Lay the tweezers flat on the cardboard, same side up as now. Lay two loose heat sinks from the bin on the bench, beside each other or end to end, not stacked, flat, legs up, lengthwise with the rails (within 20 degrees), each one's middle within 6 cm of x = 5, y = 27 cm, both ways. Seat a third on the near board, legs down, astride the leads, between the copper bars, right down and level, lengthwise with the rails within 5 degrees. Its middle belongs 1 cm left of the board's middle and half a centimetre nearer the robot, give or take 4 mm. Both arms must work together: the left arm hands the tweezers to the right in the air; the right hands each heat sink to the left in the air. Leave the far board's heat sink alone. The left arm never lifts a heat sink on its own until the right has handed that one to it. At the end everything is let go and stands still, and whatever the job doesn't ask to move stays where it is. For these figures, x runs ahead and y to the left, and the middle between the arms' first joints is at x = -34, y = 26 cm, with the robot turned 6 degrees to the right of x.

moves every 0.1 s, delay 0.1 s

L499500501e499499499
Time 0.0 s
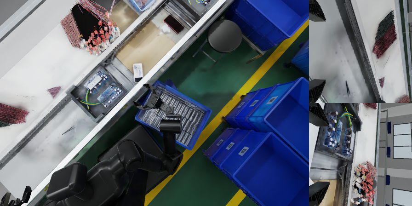C585 R464742294416526548549499587082e515751184 L294746154476559577595498532082e366752085

L498499503498503501500e494495497
L496499507496506503500e488490493
L493499511494508504500e482485490
L493500515492511504500e476479488
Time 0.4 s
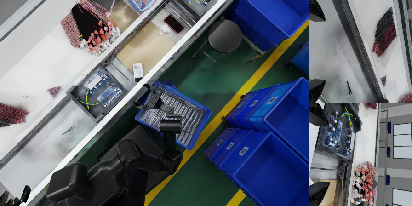C585 R464742294416526548549499587082e515751184 L292745156478562576596503526082e363750083

L492500520490513505500e471474488
L493502525490515506500e467469489
L495503529489517506500e465465491
L498506532489519505500e461460494
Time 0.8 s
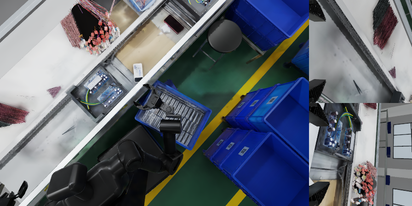C585 R464742294416526548549499587082e515751184 L289745165486570570599513506082e351738079

L501509537489520505500e459457499
L505513540488520504500e458454506
L510516542489521504500e457452513
L514520543490522503500e459452519
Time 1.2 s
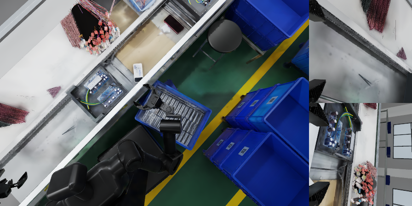C585 R464742294416526548549499587082e515751184 L290748181499579561595520475082e334721080

L519525542490521501500e460453527
L523528541490519500500e462454534
L527531538491518499500e466457540
L530533536491517498500e470462545
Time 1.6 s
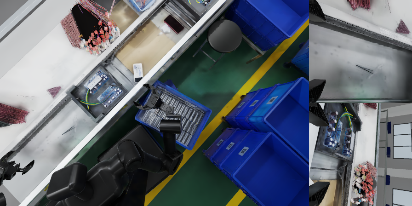C585 R464742294416526548549499587082e515751184 L298757199513586549583518447082e318702091

L532535533492516497500e474466550
L533535529493514497500e479469551
L531534526494512498500e484474552
L532533523494511498500e488480552
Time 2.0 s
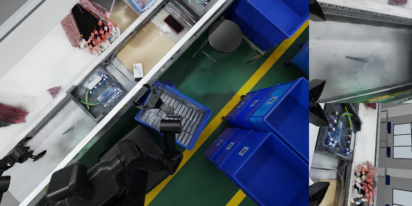C585 R464742294416526548549499587082e515751184 L311770214525589537569510429082e308688111

L531532519494509497500e492485550
L528529517496508497500e496489546
L524526514497506498500e498492540
L521523510497505499500e500495535
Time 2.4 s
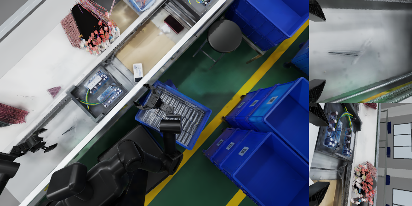C585 R464742294416526548549499587082e515751184 L323782223533590528560503420082e305682130

L517518508497504499500e501497529
L512514506498502499500e501498521
L506508503e501499512
L502504500e500500504
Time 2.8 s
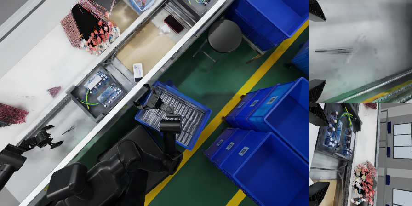C585 R464742294416526548549499587082e515751184 L330788226535591524556500417082e305681140

hold
hold
hold
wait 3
L501506501500500500460
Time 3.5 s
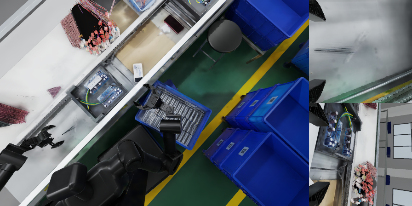C585 R464742294416526548549499587082e515751184 L330789226535591524556500417082e306681141

L502512502500500500460
L504515501500499500460
L503512501500499500463
L502511500499500500474
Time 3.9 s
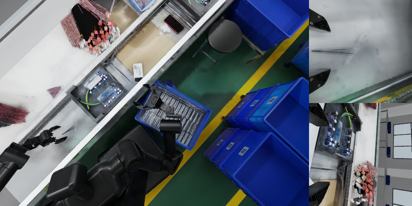C585 R464742294416526548549499587082e515751184 L330792227534591524557501418048e305682143

L500511500500500500483
L500510500500500500491
L500509499
L500508499
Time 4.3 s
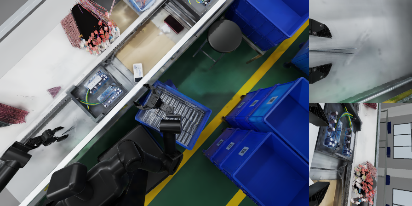C585 R464742294416526548549499587082e515751184 L331797227534591524557500418023e305685145

L500505499500500500477
L500502499500500500477
L500501499500501500485
L500501499500501500493
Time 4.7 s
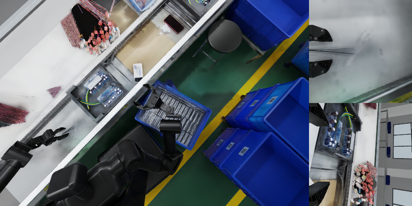C585 R464742294416526548549499587082e515751184 L331798227534591524557500418007e305685146

L500501499500500500493
L500501499499500500493
L500494499
L500488499
L501485500
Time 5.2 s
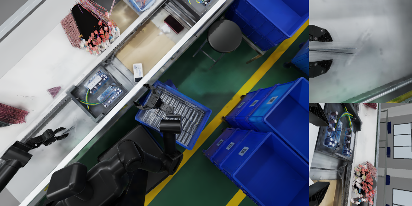C585 R464742294416526548549499587082e515751184 L331797227534591523557500418007e305685145

L501485500
L501484500
L500484500
L500491500
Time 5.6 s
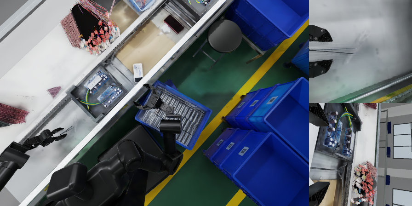C585 R464742294416526548549499587082e515751184 L331792227534591523557500418007e306682144

L501497500
hold
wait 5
L501496504501500499493e500499500
L505485513502499499493e502493504
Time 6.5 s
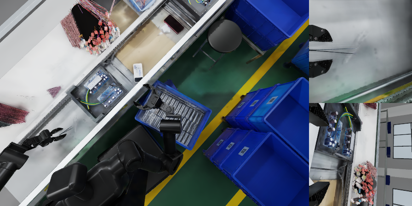C585 R464742294416526548549499587082e515751184 L331790227535591524557500418007e306680143

L510469527504498498493e506483511
L518453540506498498493e510474517
L525442546507498498493e514468520
L533433548507499497493e519462521
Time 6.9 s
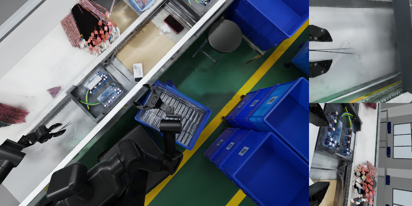C585 R464742294416526548549499587082e515751184 L337776238537588530560502420007e309673148

L540427547507499497493e524458521
L547424544507498497493e530456519
L554425537506498497493e534456517
L558430530505499497493e538458514
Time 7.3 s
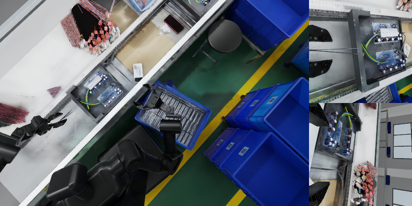C585 R464742294416526548549499587082e515751184 L356747256542582538563505422007e319657156

L560438523504500497493e540461511
L557447516503500497493e539465508
L551457511503499498493e537471504
L543467507e532477502
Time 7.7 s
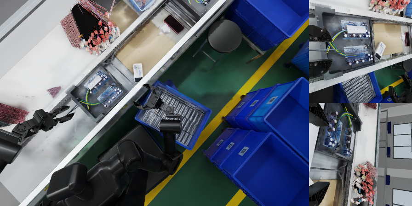C585 R464742294416526548549499587082e515751184 L380724264546578543564504423007e334642160

L533477503501500499493e524484502
L520487502e515491501
L507495502e506496501
L501498501
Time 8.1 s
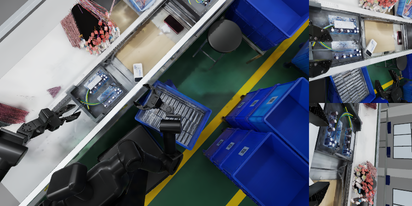C585 R464742294416526548549499587082e515750184 L391716265547577544565504424007e342636160

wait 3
Re501499501
R500498501500498498500e506497505
R500496503500496495500e512493512
R500494504500495493500e517490517
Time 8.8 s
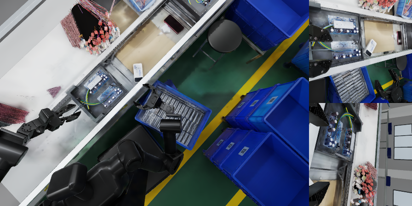C585 R464741294416528546548498588082e517749186 L391715265547577544565504424007e343636160

R499492505501493492500e520486522
R498490506501492490500e523482527
R497488507501491488500e525477533
R494484507501489487500e525472538
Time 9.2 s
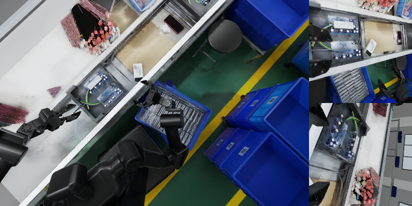C585 R463738296416538537537491592082e525743196 L391715265547577544565504424007e343636160

R491482508501489486500e524468544
R488480508501488486500e520465547
R483477507501487486500e515461550
R479476506502487485500e510458553
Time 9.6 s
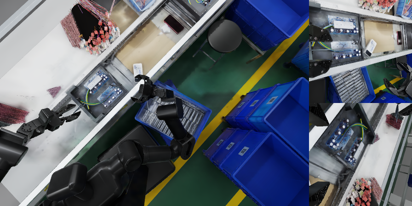C585 R458730299419554523518484597082e534730214 L391715265547577544565505424007e343636160

R473475502502486485500e503456554
R469475499501485485500e496454554
R464476497501485486500e489454554
R461477493502485487500e482456551
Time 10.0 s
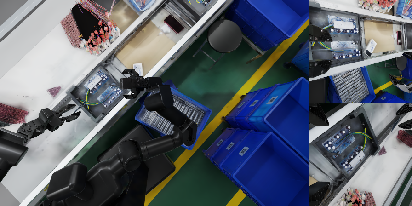C585 R446720299429570508493481598082e534712236 L391715265547577544565505424007e343636160

R458479488501485488500e475458548
R456481484501485488500e469460545
R456483480500485489500e465463541
R457486477500486490500e462466536
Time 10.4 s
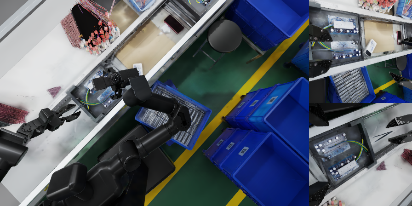C585 R428711293443582495468484593082e523695256 L391715265547577544565505424007e343636160

R460488475500487491500e461471531
R462491473500487492500e460475526
R466493473500488493500e461479522
R471495474499490493500e464482517
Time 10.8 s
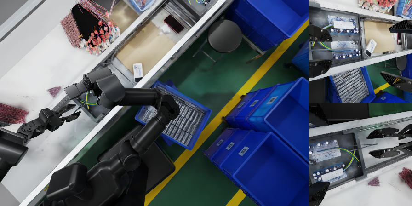C585 R412707282456589485448489585082e508683268 L391715265547577544565505424007e343636160

R475496477499492495500e468486513
R481498481499493496500e475490509
R487498485499495497500e481493506
R492499491499497498500e489496504
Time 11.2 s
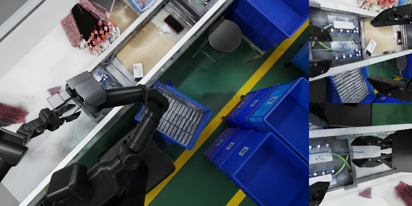C585 R403706273465591479438494578082e496677273 L391715265547577544565505424007e343636160

R497500497e495499501
hold
hold
hold
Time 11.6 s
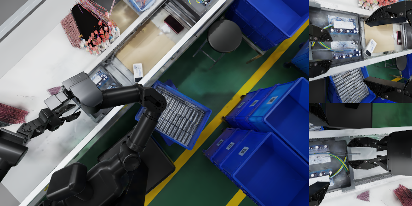C585 R401706272466592478437495577082e494677274 L391715265547577544565505424007e343636160

hold
R498505498500500500460
R496510496501500500460
R496513494500500500461
R496513494500500500461
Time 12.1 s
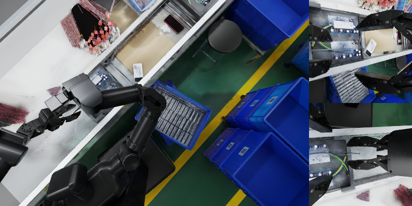C585 R400708271466592478437495577056e493677275 L391715265547577544565505424007e343636160

R496513496500500499477 Le490507502
R496512496500500499487 Le489508502
R497508497500500500495
R499503499500500500473
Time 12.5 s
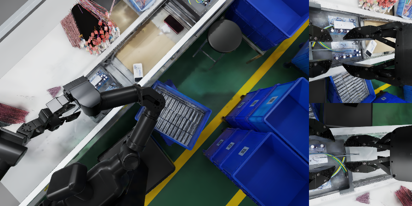C585 R398713270466592479437495577027e493678275 L391715265546577544564505424007e340638161

R500501500500500500473
R500501500500500500482
R501501499500500500489
R501501499500500500489
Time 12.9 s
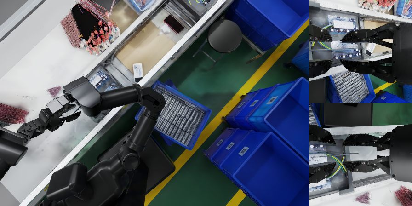C585 R398713270466592479437494577012e492679275 L392715265547577544564504424007e340638161

R501501499499500500489
L500500501500499500515
Re501496498 L500500501500500500515
Re501495498 L500500500500500500513
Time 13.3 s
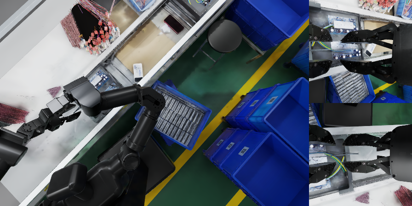C585 R398713269466591478437495577012e493679275 L391715265546577544565505424012e340638161

L501500500500500500506
hold
L502501499
L502501499
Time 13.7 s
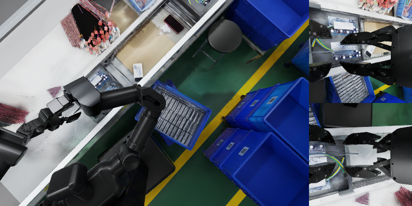C585 R398713269466591478437495577012e493678275 L391715266546577545565505424021e340638161

L502501499
L500498497500500500521
L498495495500500500521
L498495496500501500515
R501496501 L497494495499501500506e493504496
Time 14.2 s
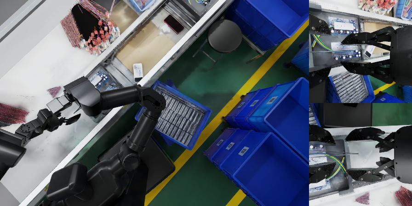C585 R398713269466591478437495577012e493678275 L391714265546577545565505424038e340638160

R503492502 L495491494e491503494
R503491503 L495488494
R503491502 L494488493
R503491502 L493488493
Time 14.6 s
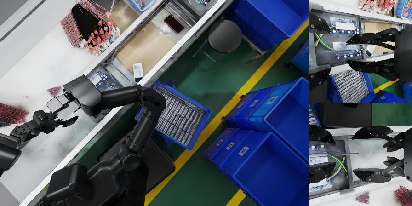C585 R399710270466591478437495577012e494677274 L388710263546577544565504424041e337638157

R503492502 L495490494
R501496501 L497495497
hold
hold
